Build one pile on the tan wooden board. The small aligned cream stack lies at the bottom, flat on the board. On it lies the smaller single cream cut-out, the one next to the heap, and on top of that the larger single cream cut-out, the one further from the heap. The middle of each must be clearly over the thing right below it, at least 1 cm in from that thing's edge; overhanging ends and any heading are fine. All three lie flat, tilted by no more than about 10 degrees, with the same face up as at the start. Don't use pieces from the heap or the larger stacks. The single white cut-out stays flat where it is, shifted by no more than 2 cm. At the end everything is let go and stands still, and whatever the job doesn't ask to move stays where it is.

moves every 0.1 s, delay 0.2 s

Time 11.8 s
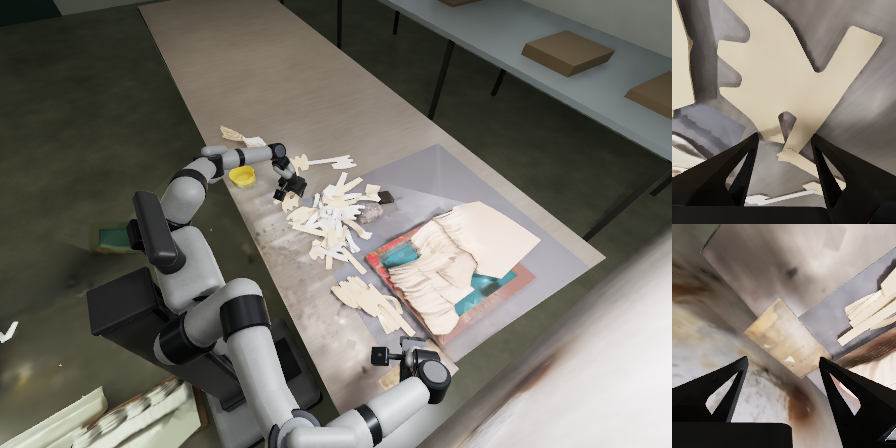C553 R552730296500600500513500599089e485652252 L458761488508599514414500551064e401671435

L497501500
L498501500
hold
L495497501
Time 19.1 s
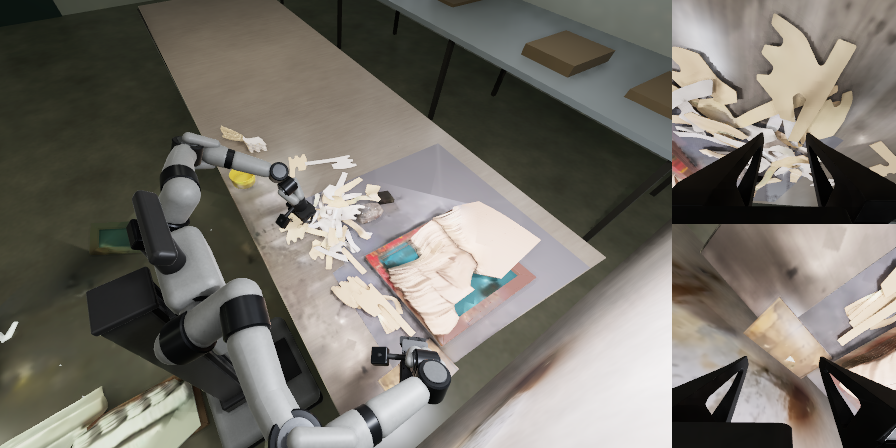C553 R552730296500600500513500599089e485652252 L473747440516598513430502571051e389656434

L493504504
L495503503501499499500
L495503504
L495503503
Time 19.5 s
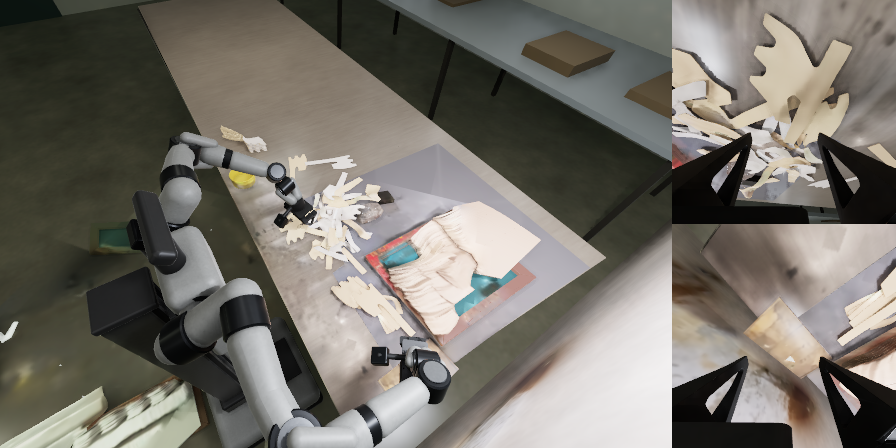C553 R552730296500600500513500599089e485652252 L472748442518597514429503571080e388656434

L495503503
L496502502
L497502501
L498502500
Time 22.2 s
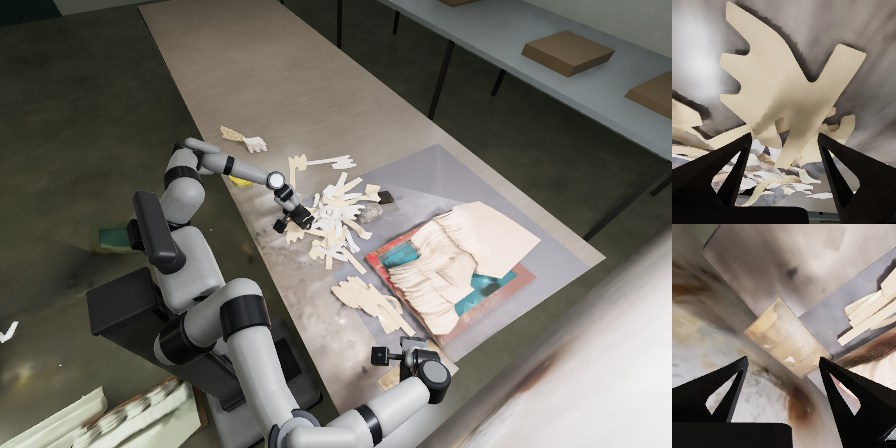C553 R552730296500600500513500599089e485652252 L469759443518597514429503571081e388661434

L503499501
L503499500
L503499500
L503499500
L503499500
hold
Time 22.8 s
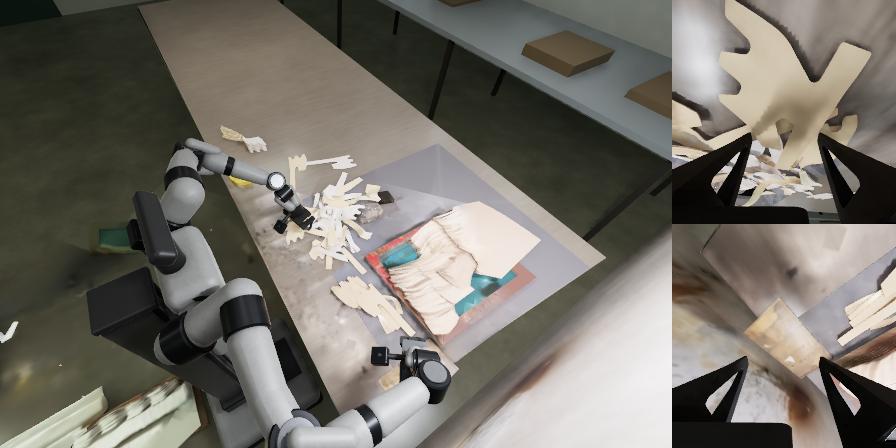C553 R552730296500600500513500599089e485652252 L469759443519597514429503571081e389662434

hold
hold
hold
L500500500500500500495
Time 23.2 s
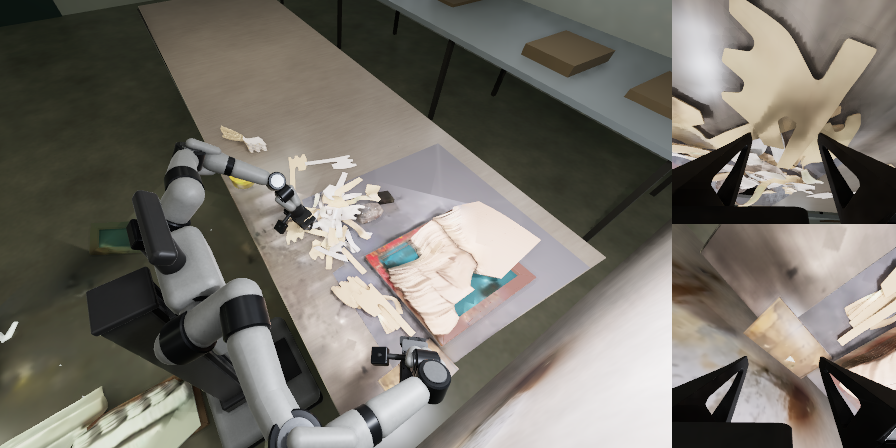C553 R552730296500600500513500599089e485652252 L470759443519597514429504571081e389662434

L500500500500500500495
L500500500500500500490
L500500500500500500490
L500500500500500500490
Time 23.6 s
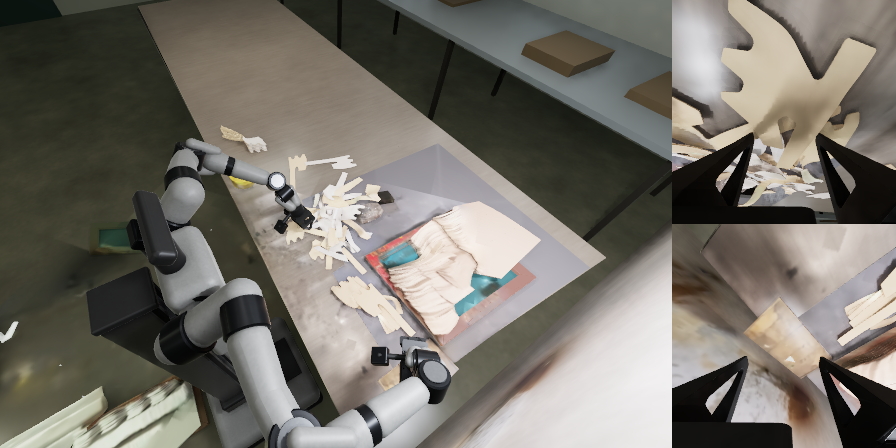C553 R552730296500600500513500599089e485652252 L470759443519597514429504571074e389662434

L500500500500500500491
L500500500500500500495
L500500500500500500495
L500500500500500500495
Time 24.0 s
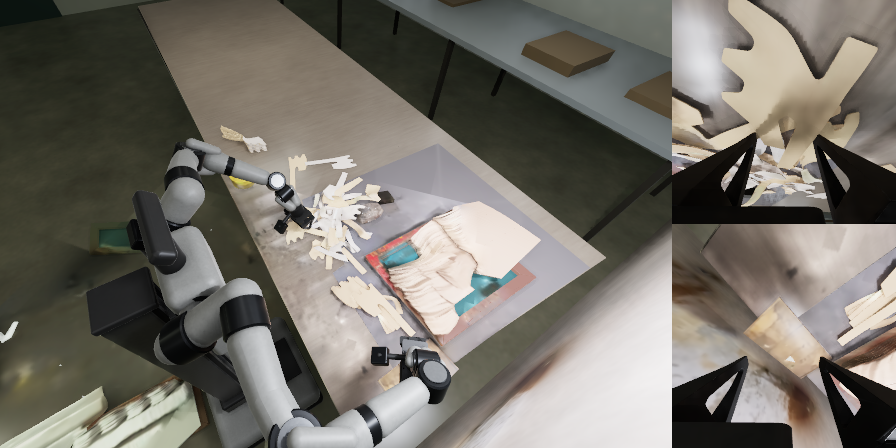C553 R552730296500600500513500599089e485652252 L470759443519597514429504571069e389662434

L500500500500500500505
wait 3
L500493500
L500486500
L501479495499500503500
L503474492498501506500
L505469486495502508500
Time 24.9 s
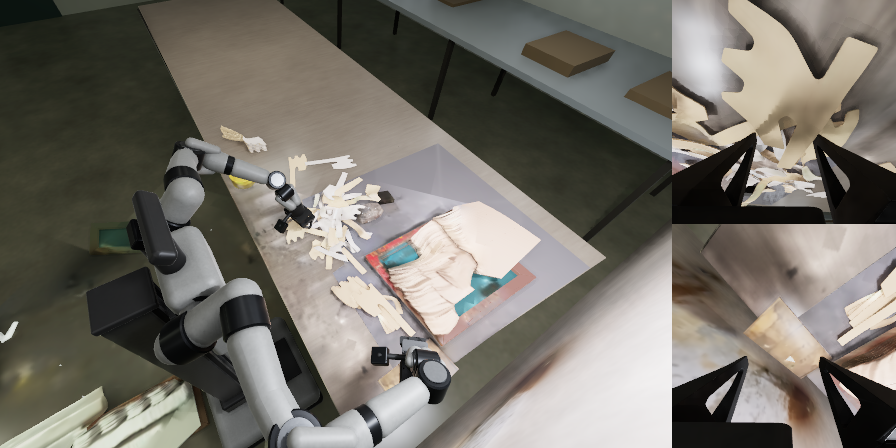C553 R552730296500600500513500599089e485652252 L470757443519597514428504570069e389661434

L508466483494502510500
L506478490497501506500
L504490497
L499499498
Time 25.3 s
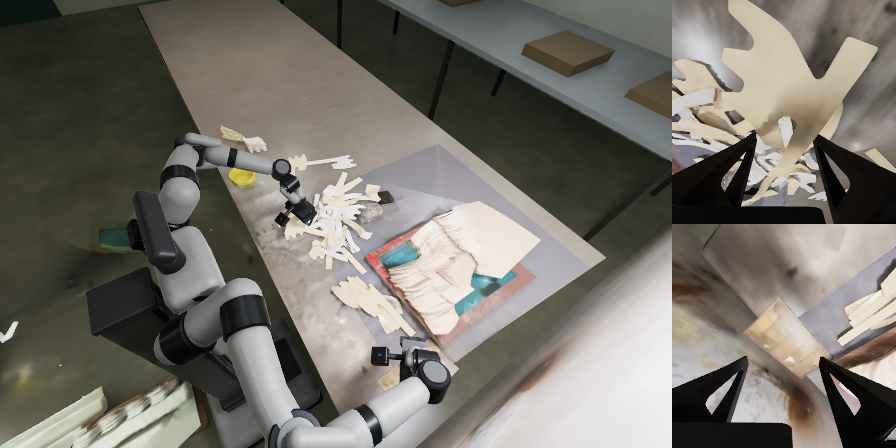C553 R552730296500600500513500599089e485652252 L472746439507599508428500570069e392657434

L498501497
L498501498
L498501498
L498500499
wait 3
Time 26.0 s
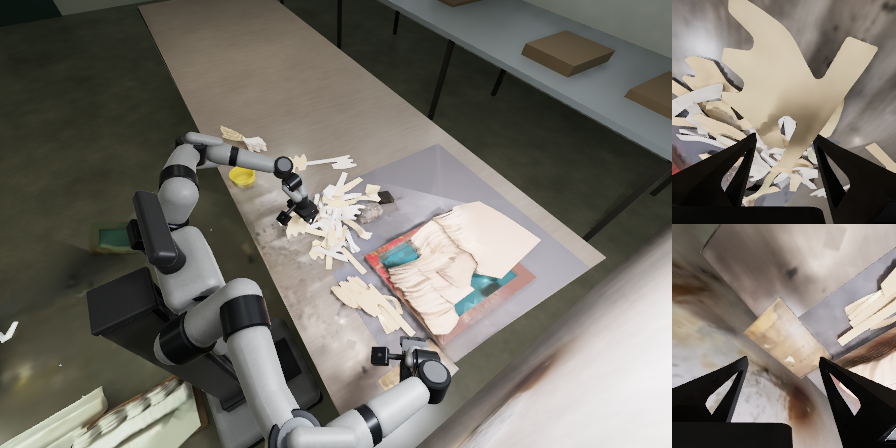C553 R552730296500600500513500599089e485652252 L473744439507599508429499570069e393656434

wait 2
L507500489
L515499479
L522499472500499500500
L528497469
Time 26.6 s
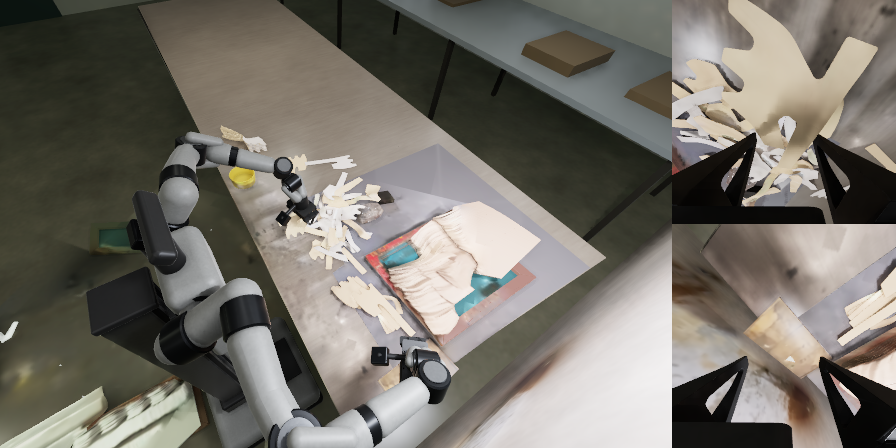C553 R552730296500600500513500599089e485652252 L473745437506599508429499570069e393656434

L527497470500498499500
L526497469
L526497469
L526497468500499500500
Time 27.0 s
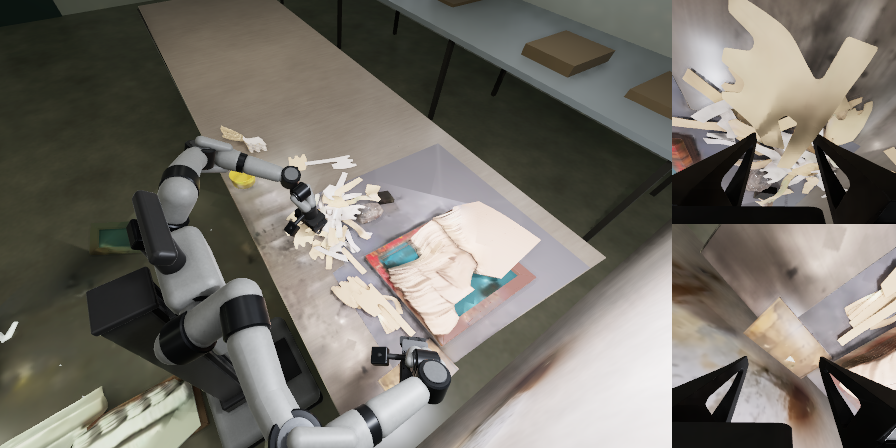C553 R552730296500600500513500599089e485652252 L481744427506599508428499569069e398659434

L518498478
L518498478
L521499475501498500500
L526499469
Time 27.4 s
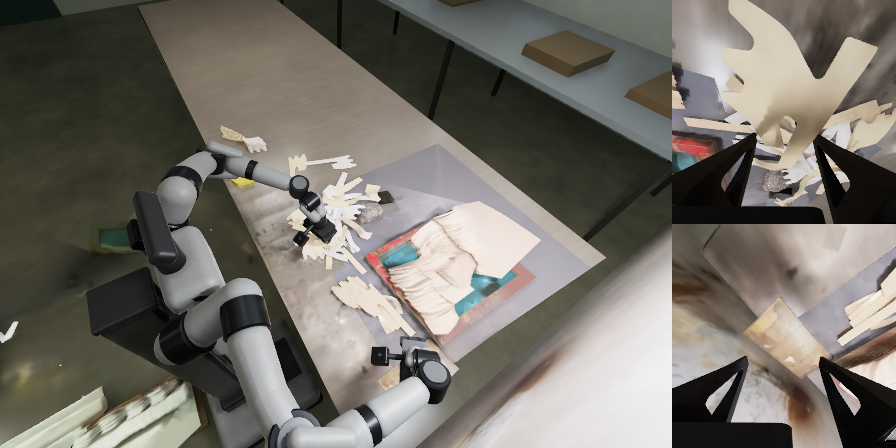C553 R552730296500600500513500599089e485652252 L490744415507599508427500569069e406664433

L518499477
L517501481500498500500
L519502479501496501500
L525501471
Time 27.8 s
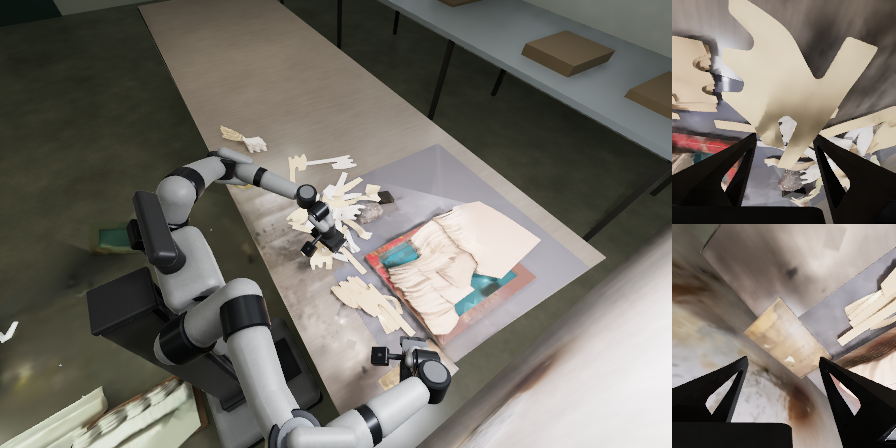C553 R552730296500600500513500599089e485652252 L497743404508599507428501569069e413667431

L517501477
L516503480
L519504479501497500500e523502488
L524504470e529502483
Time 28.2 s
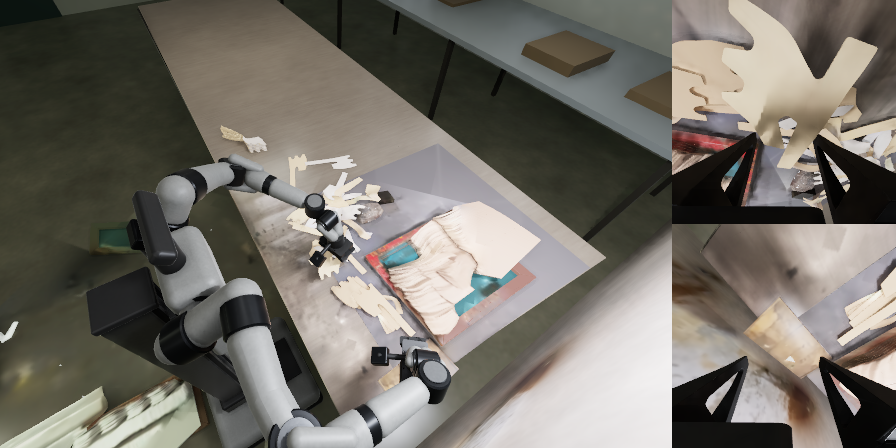C553 R552730296500600500513500599089e485652252 L505743395507599508426500567069e421671427

L519499477
L521497480
L522501478500497500500
L525502472500497500500
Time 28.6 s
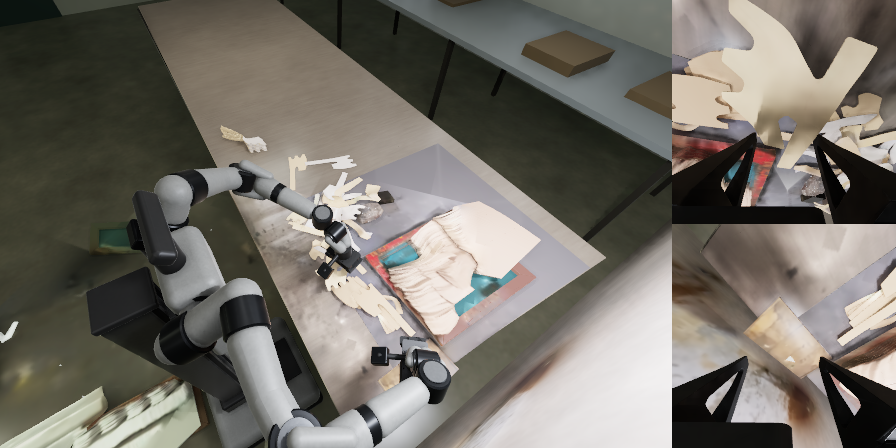C553 R552730296500600500513500599089e485652252 L510745386507599508426500567069e429673423

L518500476e522496483
L517503479e521495482
L520505481501497500500
L522504477500497500500
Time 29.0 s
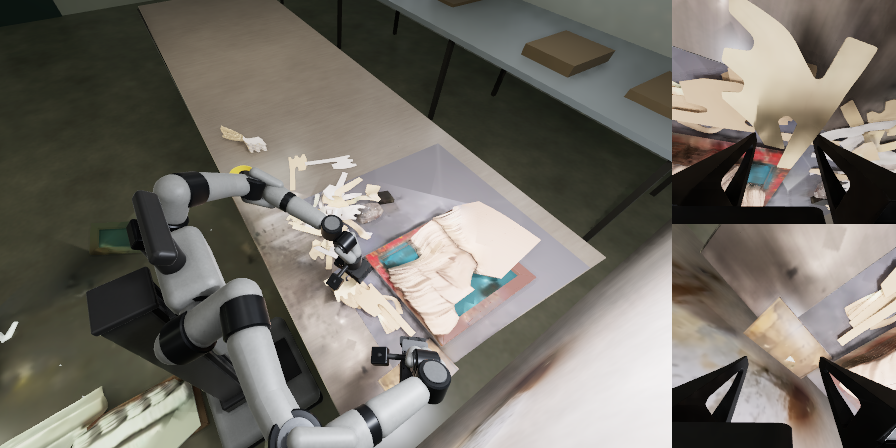C553 R552730296500600500513500599089e485652252 L518746377507599507425500566069e437675417

L512501481
L506508492
L505513498e508499491
L505516498e508499490
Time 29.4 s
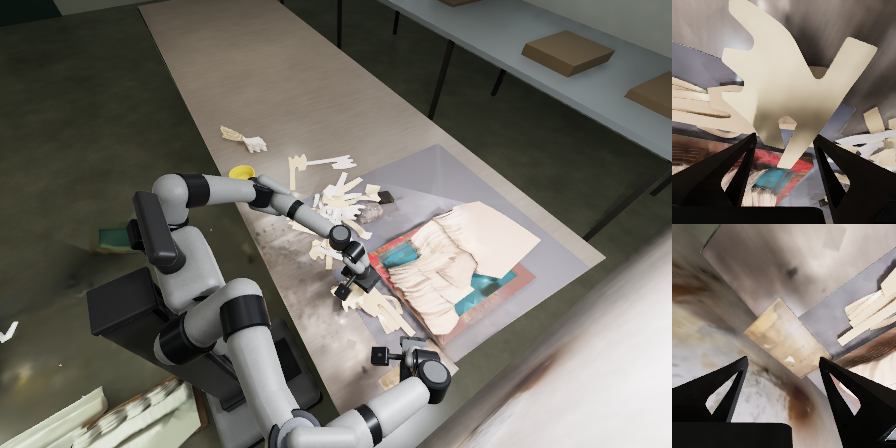C553 R552730296500600500513500599089e485652252 L524747369507600507424500565069e444675410

L505510493
L507505493
L504506497
L502507500
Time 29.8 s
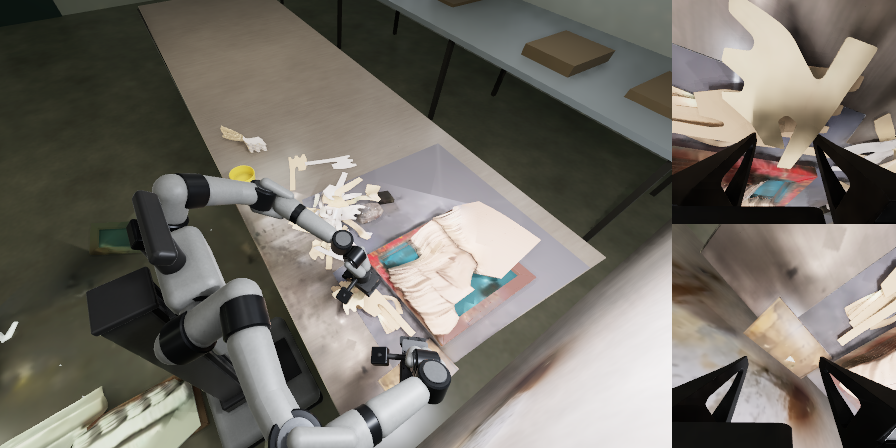C553 R552730296500600500513500599089e485652252 L525753368506599508424499564069e446676407

L502506500
L502506499
L502506499
L502506499
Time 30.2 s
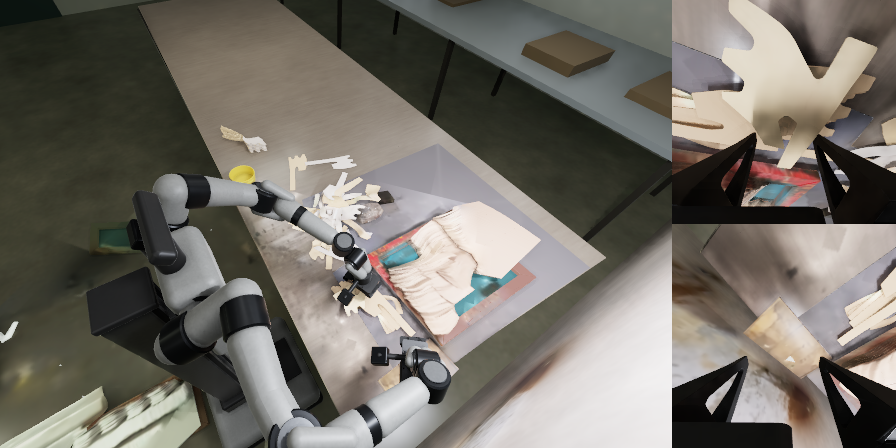C553 R552730296500600500513500599089e485652252 L526755368506599508423499564069e446677406

L501505500
L500502499
hold
hold
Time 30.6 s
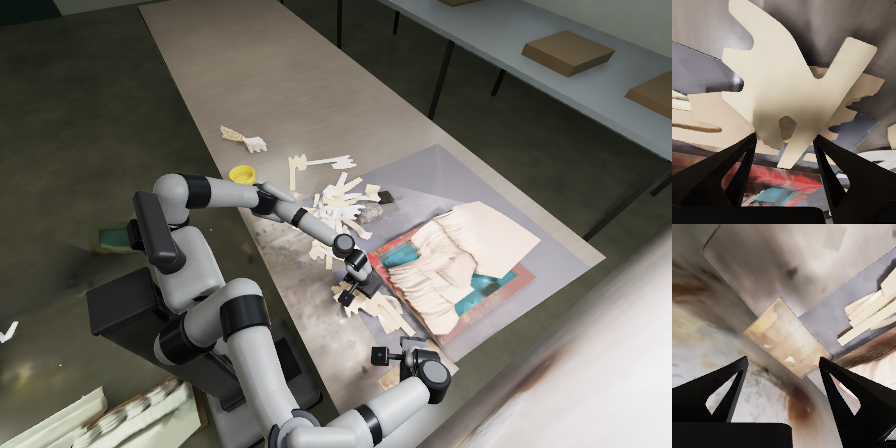C553 R552730296500600500513500599089e485652252 L526757368506599508423499563069e447678405

hold
L501501500501499500518
L501501500501499500518
L500501500500500500513
L500501502
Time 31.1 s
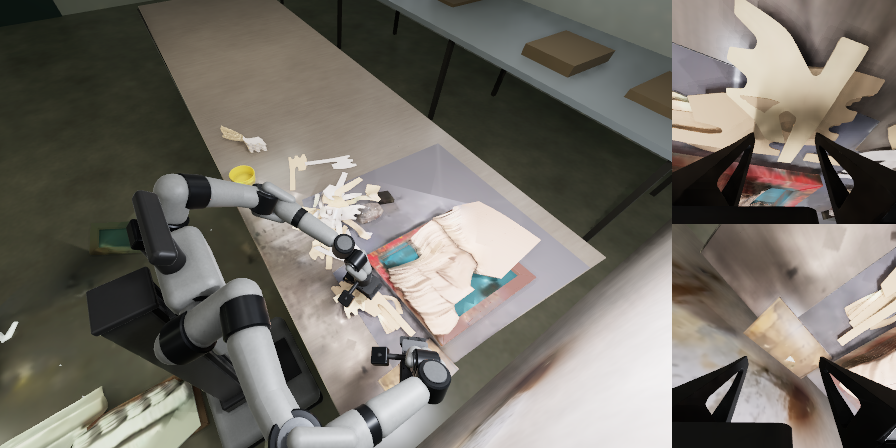C553 R552730296500600500513500599089e485652252 L526757368506599508423499564079e447678405

L500500502
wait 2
L500488501
L500476500
L494460500
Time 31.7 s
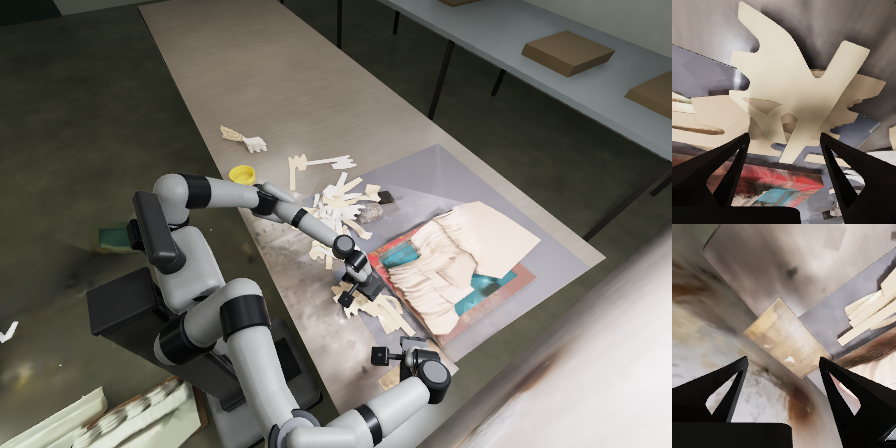C553 R552730296500600500513500599089e485652252 L526757367506599508423499564086e447677405

L490451500
L486453501
L485457503e490465515
L490475502e494474508
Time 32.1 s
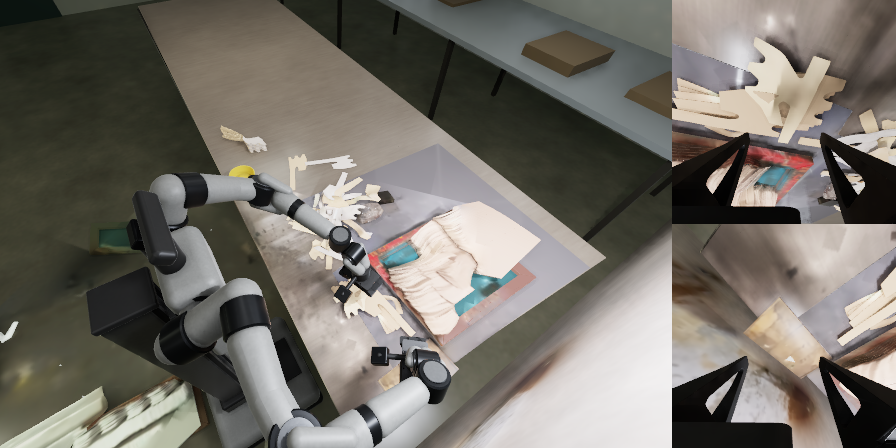C553 R552730296500600500513500599089e485652252 L524745366506600508423500564086e445672409

L498488503
hold
hold
hold
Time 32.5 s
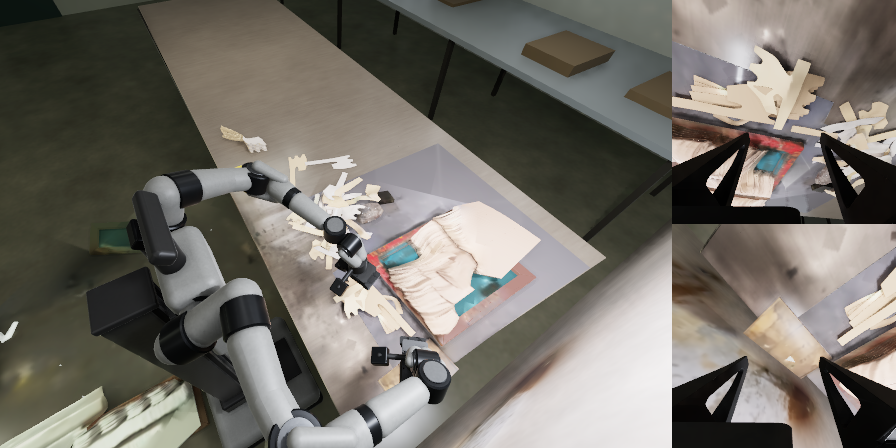C553 R552730296500600500513500599089e485652252 L520734367506599509423499564086e443664413

hold
L501500505e498501502
L504501520498496499500e493505508
L506503543495491499500e484510516
L505507570493487499500e475514523
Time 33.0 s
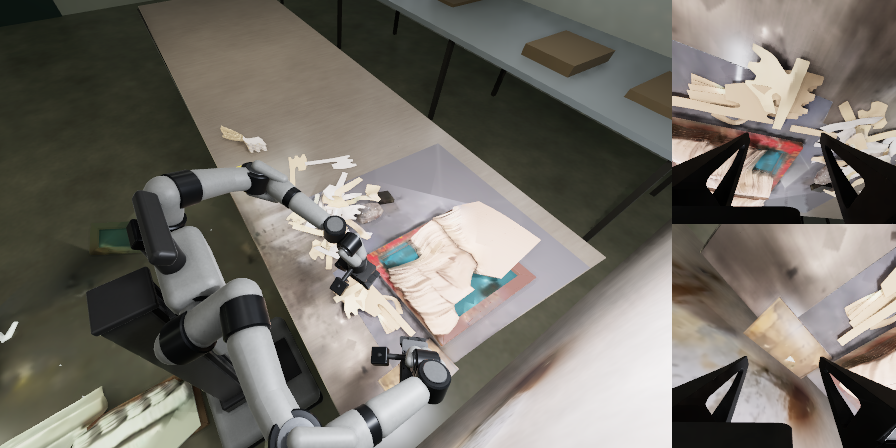C553 R552730296500600500513500599089e485652252 L521734368506599508422500563086e441664414

L497515595493483500500e467518527
L484522616495480500500e459520529
L466527629496479501500e453519528
L446529637498478502500e448517526
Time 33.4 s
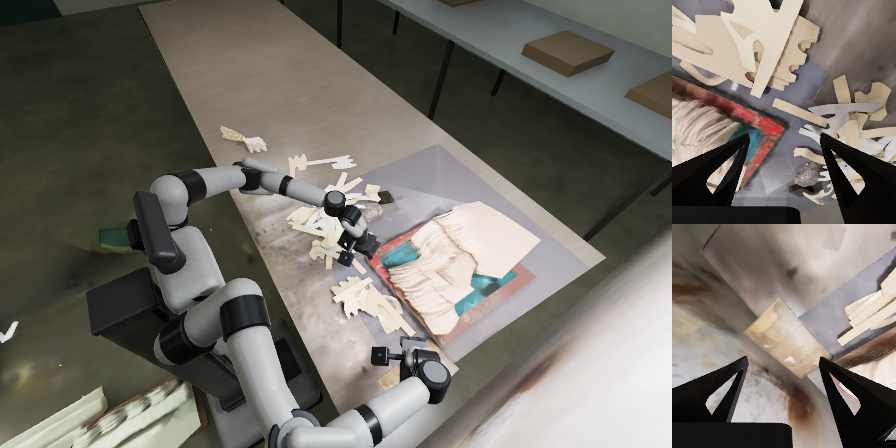C553 R552730296500600500513500599089e485652252 L523734391508600500414507550086e434668421

L427528638501478503500e445513522
L410525631503480504500e445508518
L400518618504483505500e448503513
L398509603506485505500e453498510
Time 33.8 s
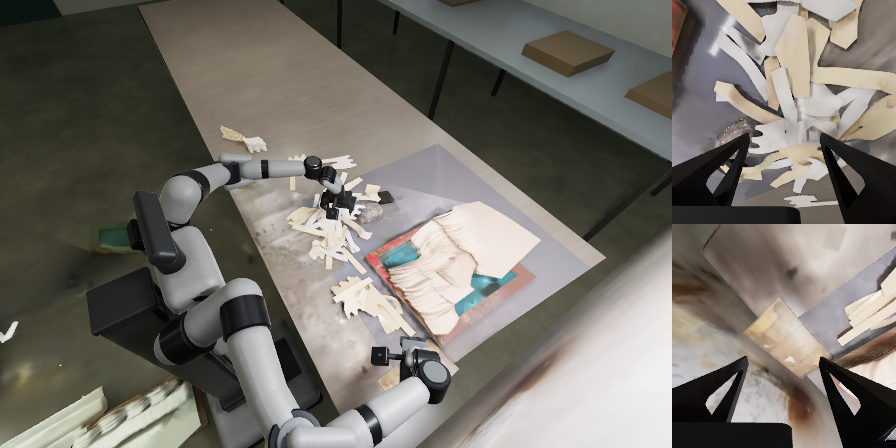C553 R552730296500600500513500599089e485652252 L503743450509600501402508518086e412675432

L405500584507488505500e459494506
L418496564506491506500e468493504
L436494545505494505500e478494502
L461496525503497503500e486496501
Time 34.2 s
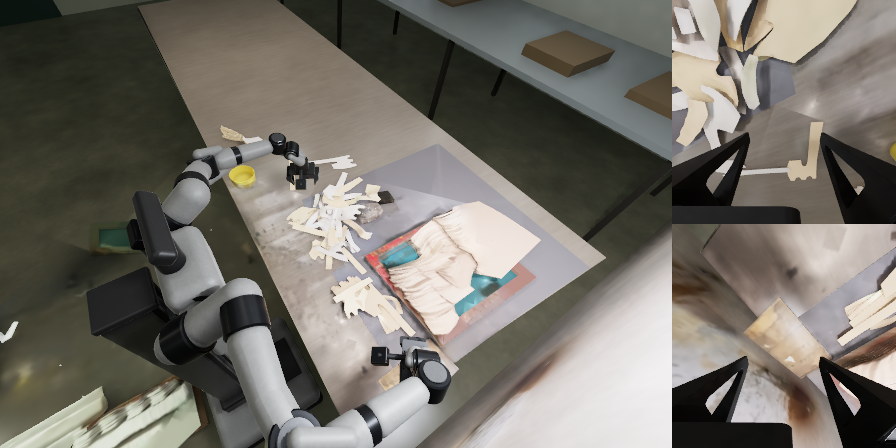C553 R552730296500600500513500599089e485652252 L466744489502599510400503498086e395674436

L484500508e495499500
L498502499
L500502498
hold
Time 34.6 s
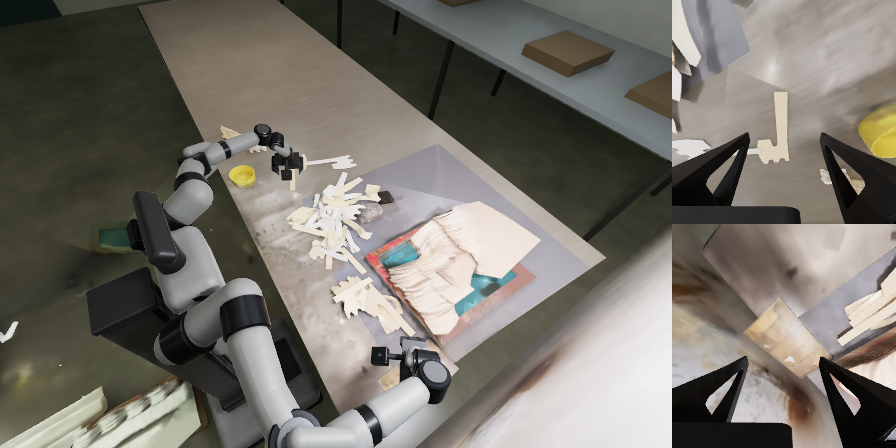C553 R552730296500600500513500599089e485652252 L452742499498599514400499493086e389672436

hold
hold
hold
hold
hold
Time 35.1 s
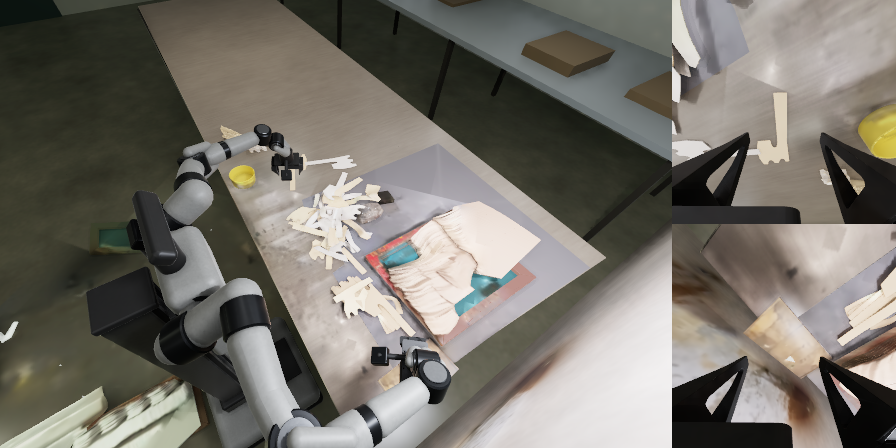C553 R552730296500600500513500599089e485652252 L452742499498599514400499493086e389672436

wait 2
L502510499500500500495
L504520498500500500495
L505529497499500500490
L504529497499500500490
L504522498499500500490
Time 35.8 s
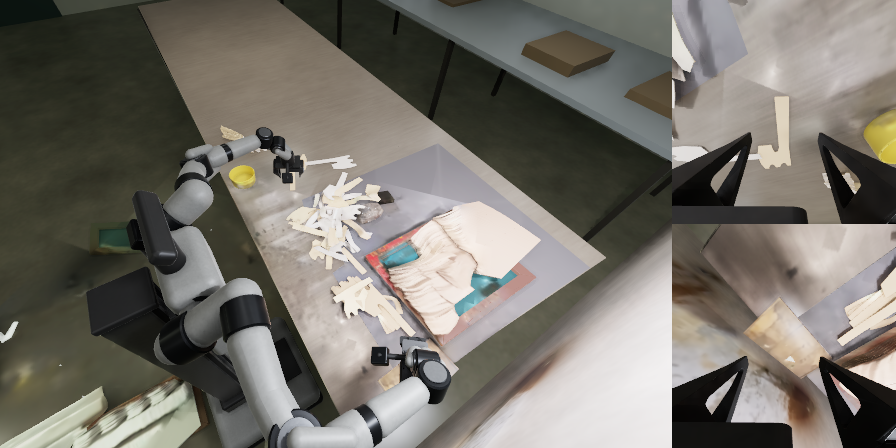C553 R552730296500600500513500599089e485652252 L453747499498599514400499494080e391675436

L504517498499500500490
L503514500500499499490
L503512500500499499490
L502509501500499500492
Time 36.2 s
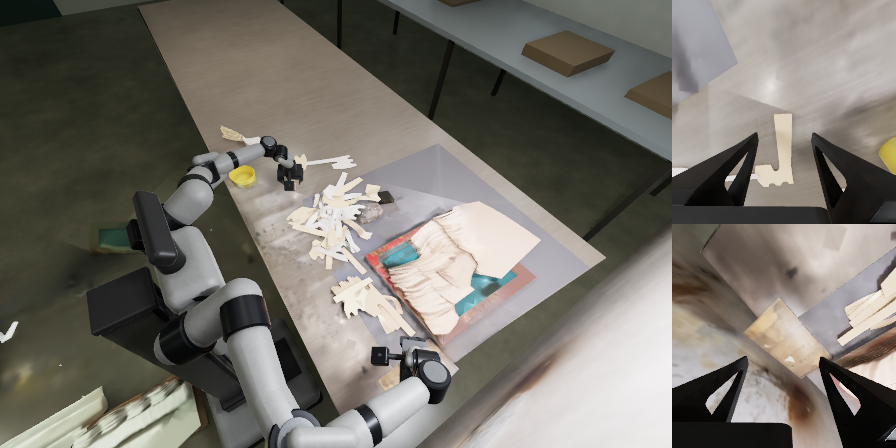C553 R552730296500600500513500599089e485652252 L454756498497599513400498495063e395680435

L500508501500499500495
L502505500
L500504501
L499505501
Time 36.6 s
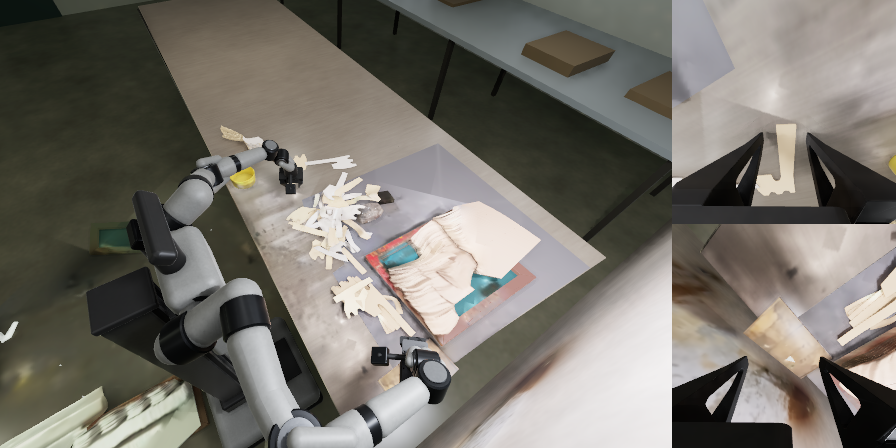C553 R552730296500600500513500599089e485652252 L455760497498599513400498494052e397682434

L499506501
L499505501
L500505501
L499504501
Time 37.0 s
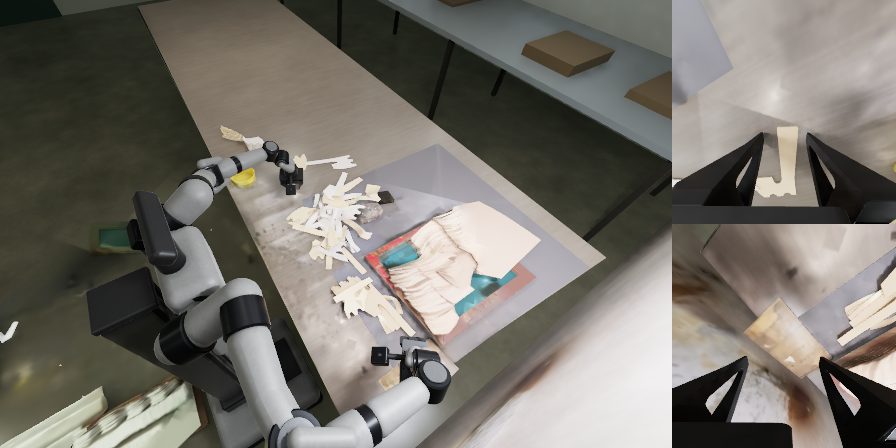C553 R552730296500600500513500599089e485652252 L455761498498599514400499494052e397683434

L499503500
L499503499
L499503499
L498503499
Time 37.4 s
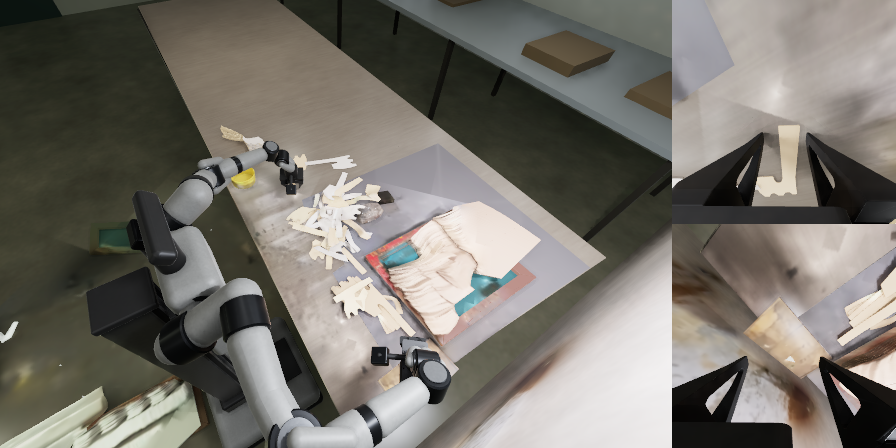C553 R552730296500600500513500599089e485652252 L455761498499599514400499494052e398683434

L499503499
L499503499
L499503499
L499503499
L499503499
L499503499
L498503499
L498503499
L499503499499500501495
L499503499499500501495
L498503499500500501490
L496503499500500501490
L495503499500500501490
L496503499499500501490
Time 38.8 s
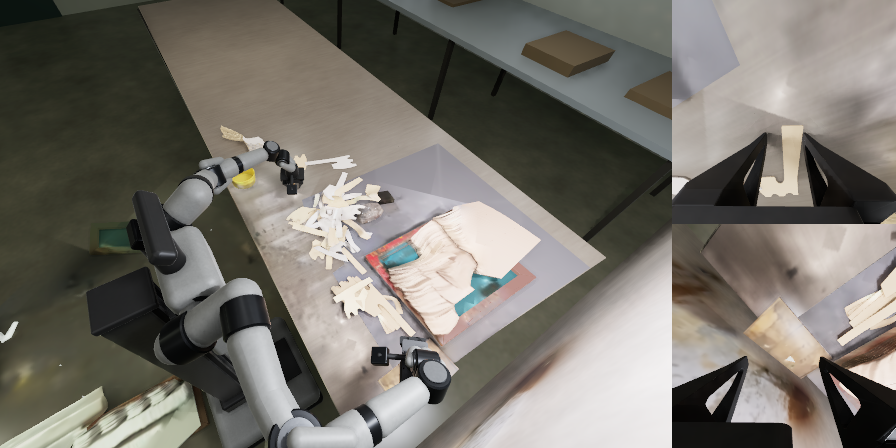C553 R552730296500600500513500599089e485652252 L456762498499599514400500494041e399683433

L497503499499500501492
L496503500500499501495
L497502500500499501495
L497502499500500501495
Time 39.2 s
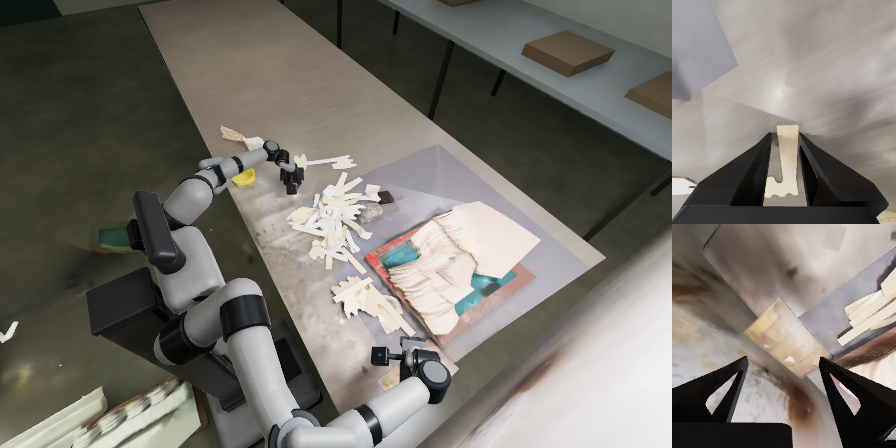C553 R552730296500600500513500599089e485652252 L456762498499599513400500494033e399683434

L497502499500500501505
L497502499
L498502499
L498503499
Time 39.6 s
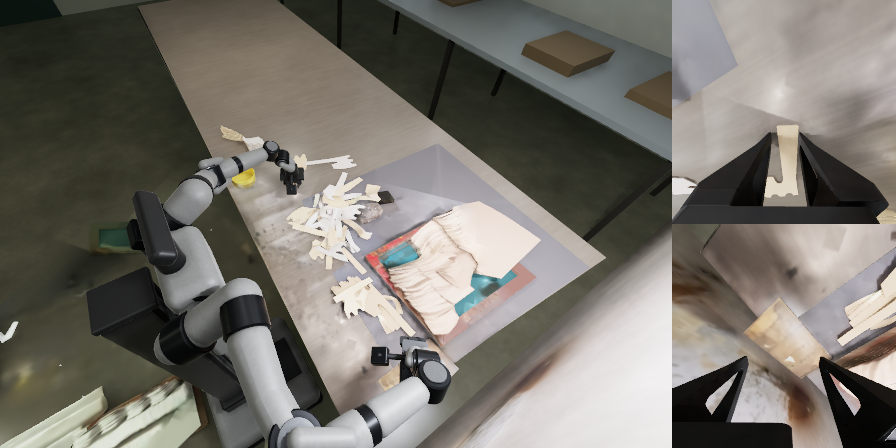C553 R552730296500600500513500599089e485652252 L456762498499599514400500495033e399683434

L498502499
L494500499
L490498498
L483498497
L480499499
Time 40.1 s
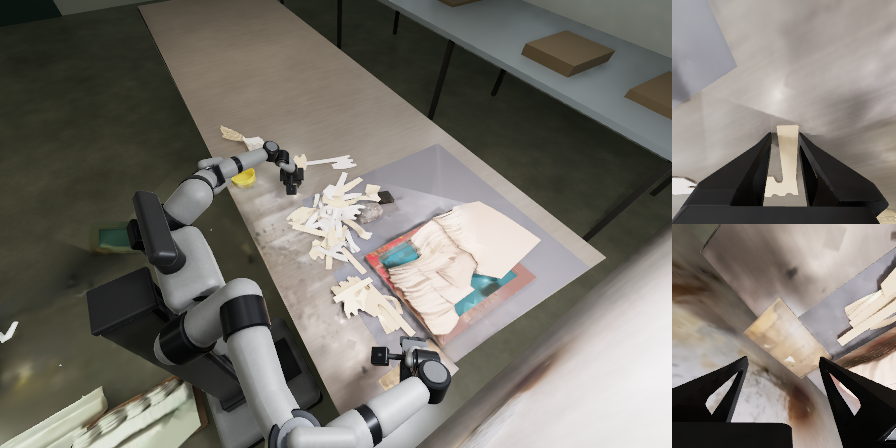C553 R552730296500600500513500599089e485652252 L455762497499599514400500495033e397683434

L482499502
L487498499
L490498495
L492498494
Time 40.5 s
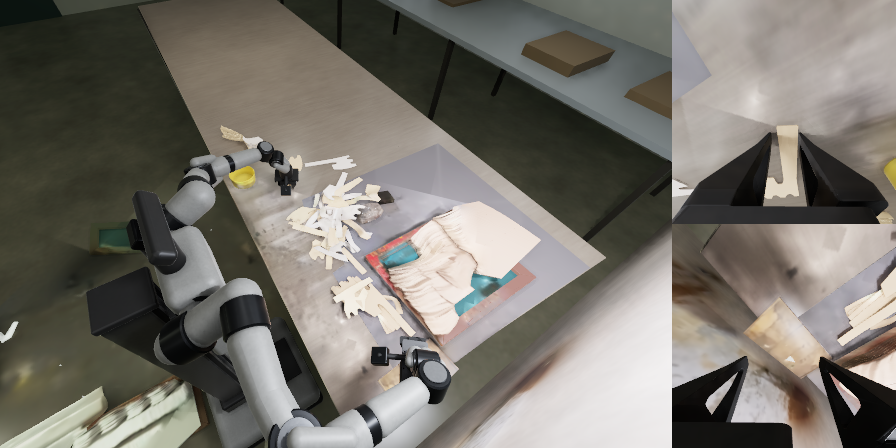C553 R552730296500600500513500599089e485652252 L450762496499599513400500495032e391681434

L495498495
L498498496
L499498496
L500498496
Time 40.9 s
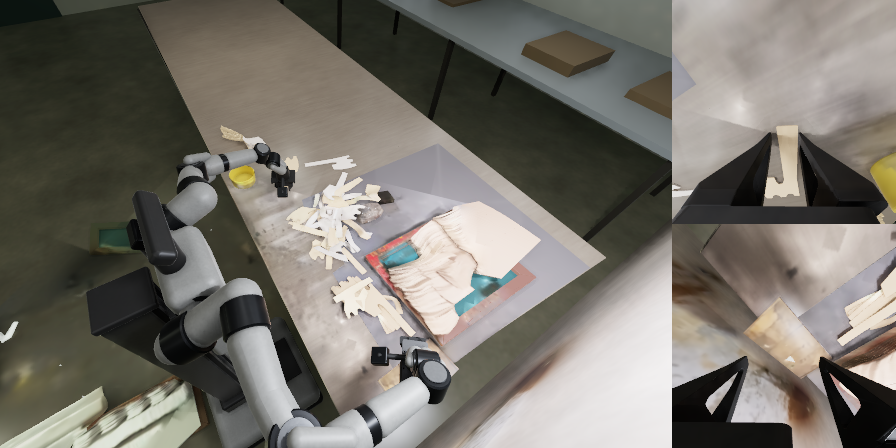C553 R552730296500600500513500599089e485652252 L446762494498599513400499494032e386679434

L501499498500500499514
L503499499500500499514
L504498500500500499510
L506498500
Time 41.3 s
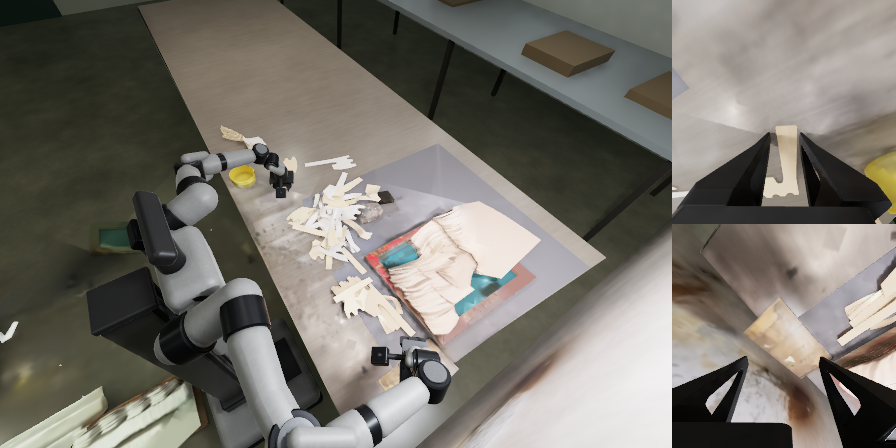C553 R552730296500600500513500599089e485652252 L445761493498599513400498494035e384678434

L507498500
L507498500
L507500500496500498500
L507502500492500497500
L507503500492500497500
L507502499496500498500
